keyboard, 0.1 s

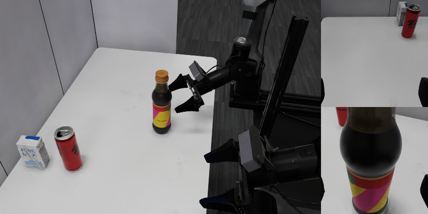R 45 613 765, -91 37 -21, -24 -3 97, 100. L 94 482 350, -86 48 16, 18 0 98, 100. Camera 741, 0 65 76, 100 0 0

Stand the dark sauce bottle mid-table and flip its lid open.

R> a10 f4 s3 e3
